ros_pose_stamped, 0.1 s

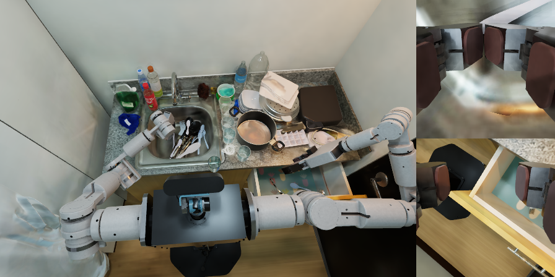R 233 -449 555, 10 38 -92, 50 -82 -28, 81. L 655 182 206, 31 -3 -95, -86 41 -29, 16. Camera -114 -25 1571, 46 -3 -89, -7 -100 0
right_pose: {position: {x: 0.2334, y: -0.4492, z: 0.5546}, orientation: {x: -0.948, y: -0.247, z: -0.099, w: 0.174}}
right_gripper: {position: 0.0807}
left_pose: {position: {x: 0.6550, y: 0.1817, z: 0.2060}, orientation: {x: -0.532, y: 0.832, z: -0.098, w: 0.122}}
left_gripper: {position: 0.0158}

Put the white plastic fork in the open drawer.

right_gripper: {position: 0.0802}
left_pose: {position: {x: 0.6536, y: 0.1902, z: 0.2053}, orientation: {x: -0.533, y: 0.831, z: -0.098, w: 0.123}}
left_gripper: {position: 0.0162}
